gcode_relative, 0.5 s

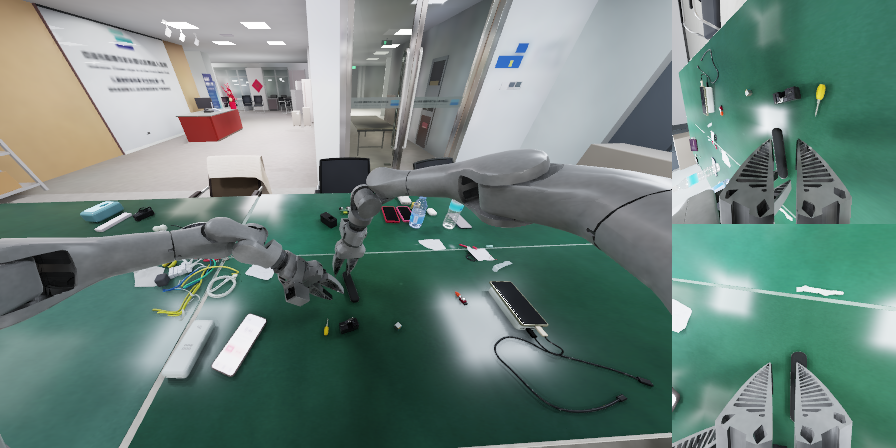R 555 6 50, 5 19 -98, 24 -96 -17, 40. L 444 32 71, 12 -61 -79, -5 79 -62, 42. Base. Camera 50 27 647, 81 0 -58, -1 -100 -1

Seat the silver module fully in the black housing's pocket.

T1 G91 G1 X2.2 Y-0.4 Z20.7 A0.3 B-0.6 C12.3 S36.1
T2 G91 G1 X0.3 Y-0.4 Z0.8 A0.0 B0.0 C0.0 S42.3
